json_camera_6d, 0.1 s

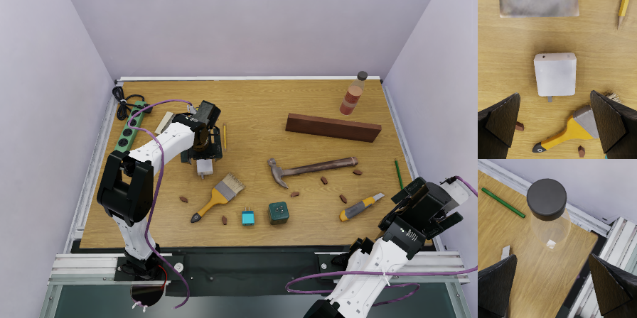R 508 138 823, 75 -16 64, 52 74 -42, 82. L -123 -1 1010, -6 15 99, 99 -10 7, 80. Camera 942, 0 -50 -87
{"right": {"position": [0.508, 0.138, 0.823], "rotation": [0.403, -0.653, -0.641, 0.523, 0.739, -0.425], "gripper": 0.082}, "left": {"position": [-0.123, -0.001, 1.010], "rotation": [-0.112, -0.983, 0.144, 0.992, -0.103, 0.072], "gripper": 0.080}}

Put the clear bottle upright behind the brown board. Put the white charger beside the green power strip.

{"right": {"position": [0.510, 0.138, 0.826], "rotation": [0.405, -0.650, -0.643, 0.520, 0.742, -0.423], "gripper": 0.082}, "left": {"position": [-0.123, -0.001, 1.011], "rotation": [-0.113, -0.984, 0.134, 0.992, -0.105, 0.067], "gripper": 0.080}}
